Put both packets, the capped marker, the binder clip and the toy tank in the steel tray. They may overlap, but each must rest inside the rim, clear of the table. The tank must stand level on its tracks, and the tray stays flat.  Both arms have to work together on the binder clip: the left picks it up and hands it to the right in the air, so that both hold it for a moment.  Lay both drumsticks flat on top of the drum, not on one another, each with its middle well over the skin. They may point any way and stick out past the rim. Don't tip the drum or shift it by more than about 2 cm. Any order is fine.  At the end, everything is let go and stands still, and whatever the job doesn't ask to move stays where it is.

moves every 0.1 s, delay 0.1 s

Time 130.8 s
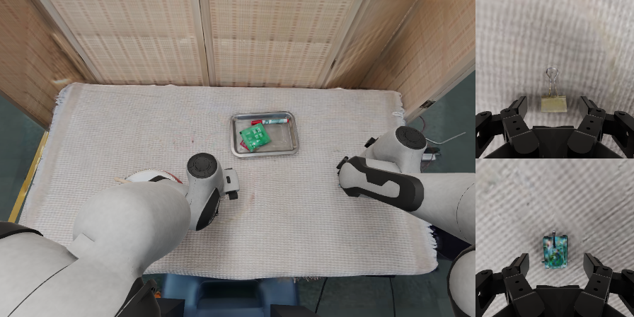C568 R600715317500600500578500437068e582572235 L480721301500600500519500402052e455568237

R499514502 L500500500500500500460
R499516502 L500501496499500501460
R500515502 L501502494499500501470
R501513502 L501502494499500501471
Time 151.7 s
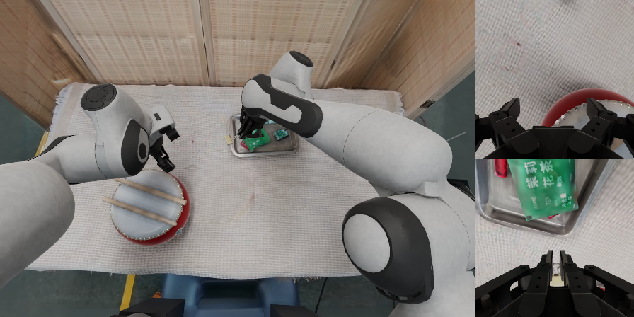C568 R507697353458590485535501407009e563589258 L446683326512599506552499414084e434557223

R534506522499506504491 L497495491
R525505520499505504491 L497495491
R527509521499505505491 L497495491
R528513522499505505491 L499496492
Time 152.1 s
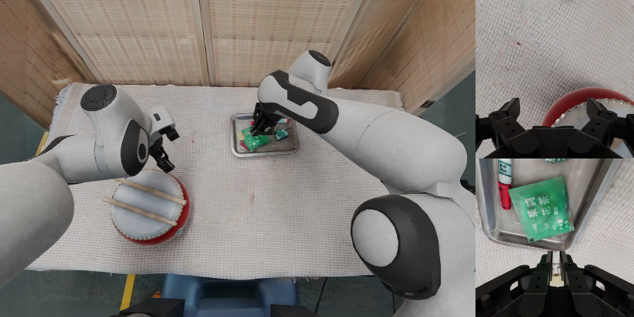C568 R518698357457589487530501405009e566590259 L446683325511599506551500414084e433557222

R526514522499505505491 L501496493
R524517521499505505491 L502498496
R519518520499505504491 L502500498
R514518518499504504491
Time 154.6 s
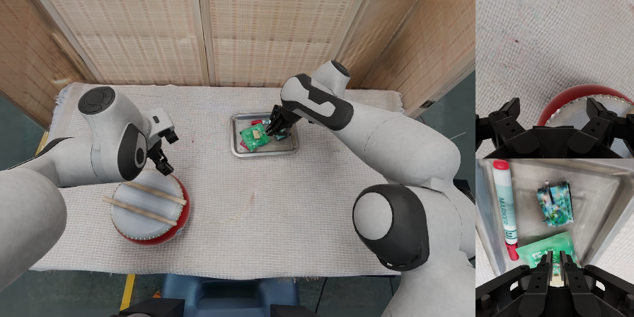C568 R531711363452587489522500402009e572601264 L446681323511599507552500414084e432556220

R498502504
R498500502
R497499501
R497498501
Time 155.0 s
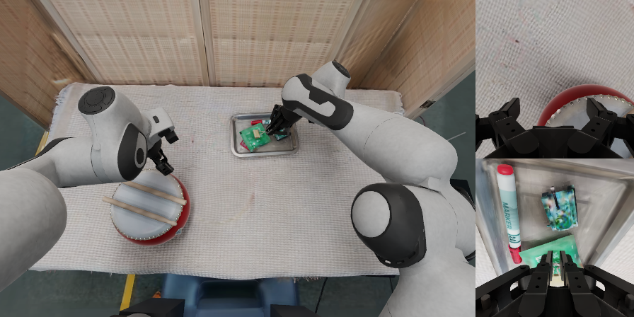C568 R531712364451587490522500402009e572603265 L446682323511599507552500414084e432556220

R497498501
R497498501
R497498501
R497499500
R497499500
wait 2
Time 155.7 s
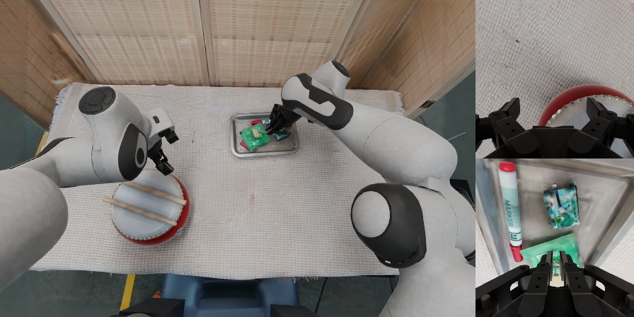C568 R530712365451587490522501402009e572603265 L446682324511599507552500414084e433557220

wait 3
R500503500
R500506500
R500507500
R500507500
R501505500
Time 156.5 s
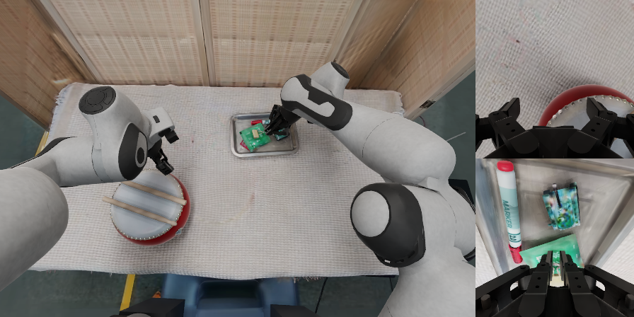C568 R530713364451586490522501402009e572604265 L446682324511599507552500414084e433557220

R501503500
hold
hold
R501500501500500499517
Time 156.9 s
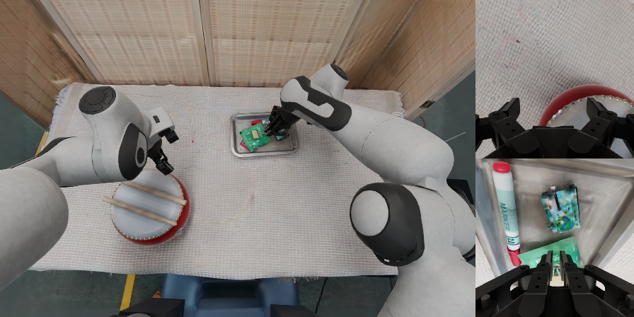C568 R530714364451586490521501402009e572604265 L446682324511599507552500414084e433557220

R501500501500500499517
R501500501500500499517
R501500500500500499505
hold
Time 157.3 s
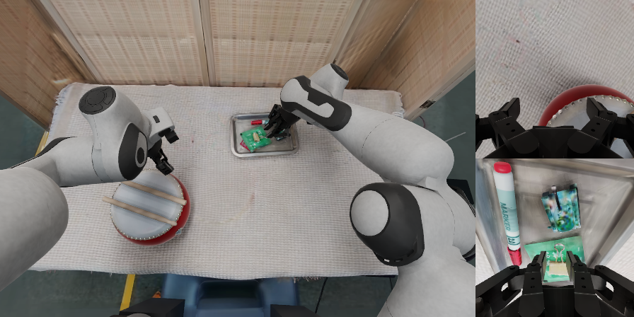C568 R530714364451586490521501402026e572604265 L446682324511599507552500414084e433557220

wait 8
R501496500
R501492500
R502479499
R504467497
R510452490500500494525
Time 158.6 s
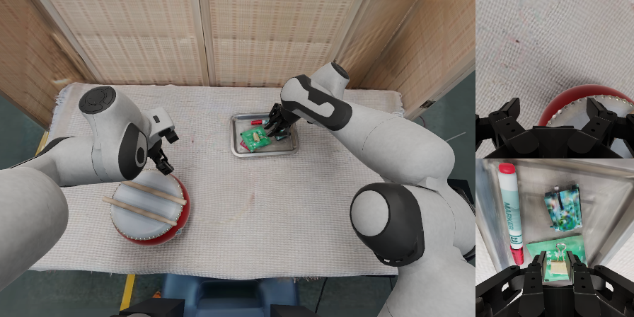C568 R531712366451587491521502402026e572602264 L446682324511599507551500414084e433557220

R515441483500500490525
R521441475500500487540
R526447467500500484529
R527461464499500485529
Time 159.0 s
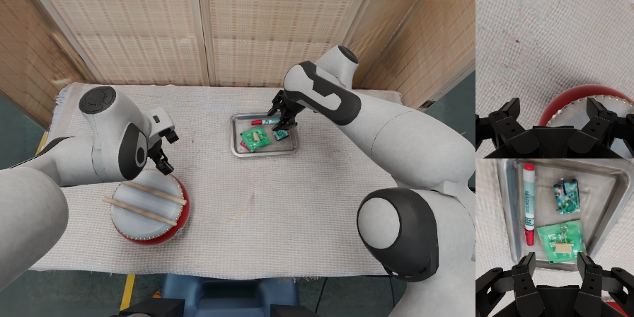C568 R534695366457590495521504402066e570593259 L446682324511599507551500414084e433557220

R526472463499500486516
R522484467498500489513
R518492472498500491500
R513498479498500493500
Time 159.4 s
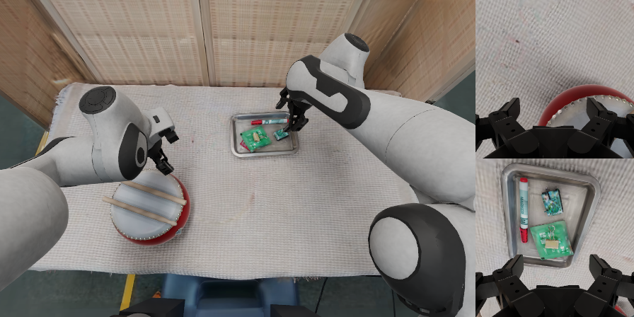C568 R539686360465594495522503403084e568583253 L446682324511599507551500414084e433557220

R510502483498501495500
R508503486498501495500
R508503487498501496500
R508501488499501496500
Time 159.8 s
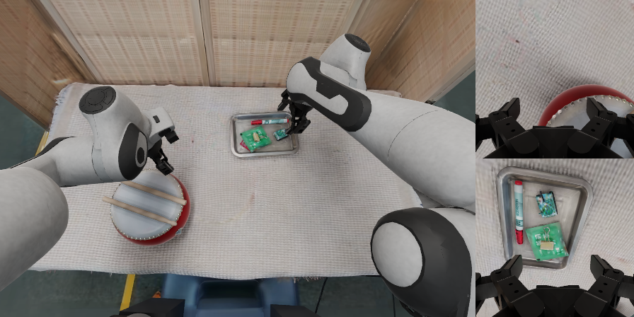C568 R539686359466594495522502403084e568581252 L446682324511599507551500414084e433557220

R508501489499501496500
R508501489499501496500
R507501489499501496500
R507501489499501496500
R507501489499501496500
R507501489499501496500
R507501489499501496500
R506500490499500497500
R505498492
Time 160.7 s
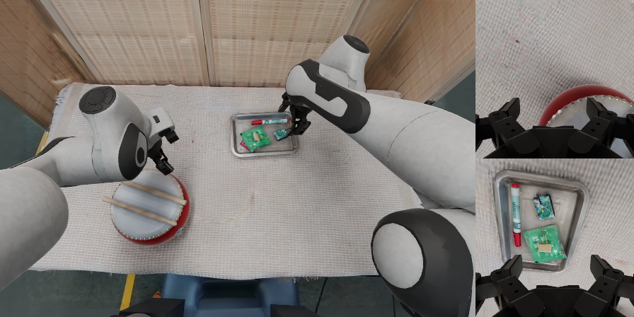C568 R540687357469595494522501402084e568581251 L446682324511599507551500414084e433557220

R503498495
R502499498
hold
hold
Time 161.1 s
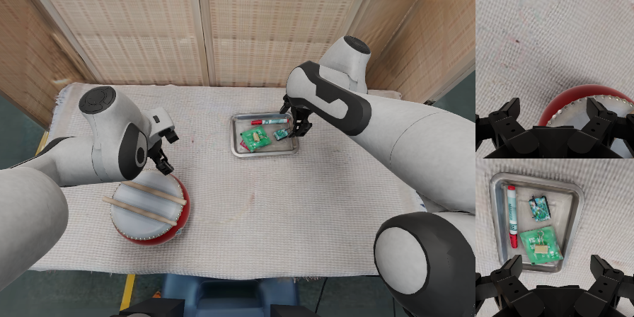C568 R541687356470595494522501402084e568580250 L446682324511599507551500414084e433557220

hold
hold
hold
hold
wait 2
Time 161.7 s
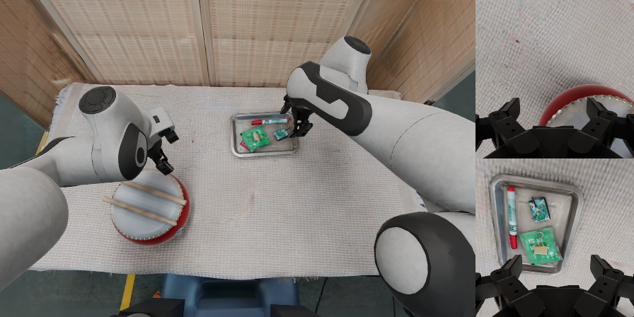C568 R541687356470595494522500402084e568580250 L446682324511599507551500414084e433557220

hold
hold
hold
hold
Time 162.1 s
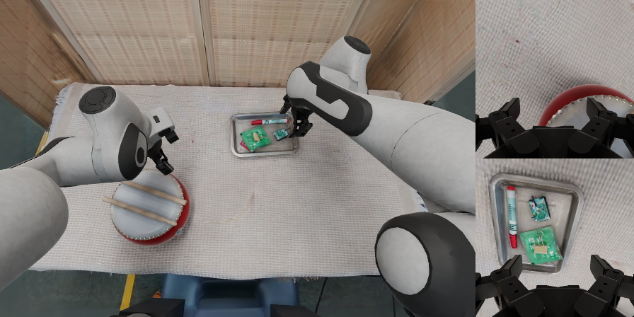C568 R541687356470595494522501402084e568580250 L446682324511599507551500414084e433557220

hold
hold
hold
hold
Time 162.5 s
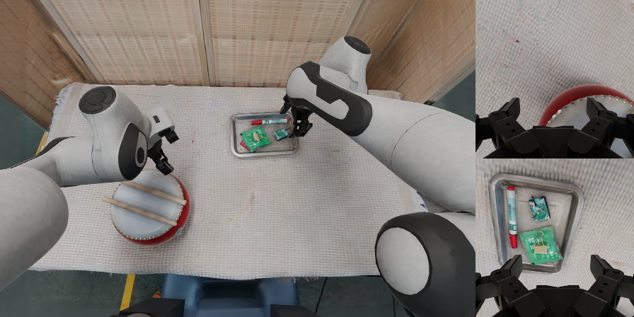C568 R541687356470595494522501402084e568580250 L446682324511599507551500414084e433557220

done
